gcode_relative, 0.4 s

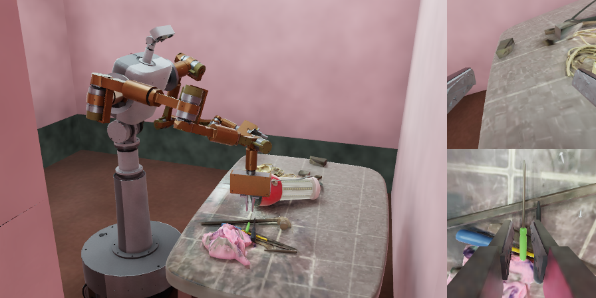R 556 -247 79, -1 1 -100, 99 13 -1, 13. L 425 445 117, 93 -2 -36, -13 -95 -29, 84. Camera 958 -1684 872, -32 88 -34, 94 34 0

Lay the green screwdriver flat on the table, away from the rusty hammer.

T1 G91 G1 X1.7 Y-5.7 Z-8.1 A0.0 B0.0 C0.0 S13.0
